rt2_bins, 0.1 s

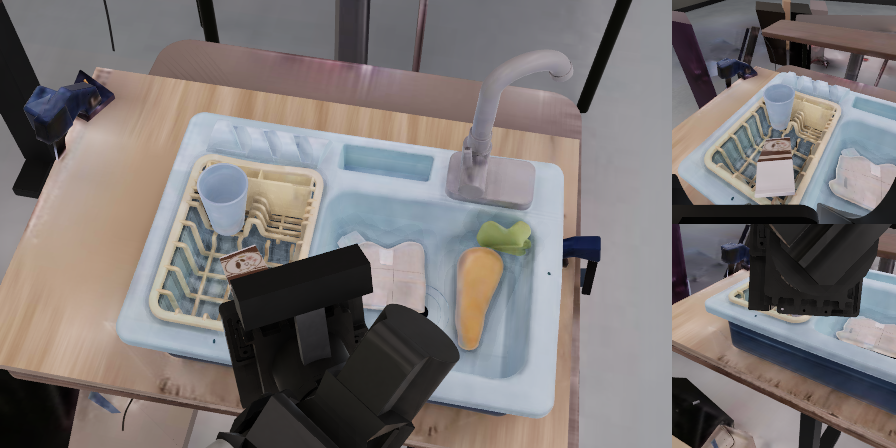R 290 -42 121, 77 48 -42, 51 -86 -5, 56. Camera 8 -143 786, 51 10 -85, 19 -98 0

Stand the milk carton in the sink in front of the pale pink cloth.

0 126 130 127 128 126 129 61
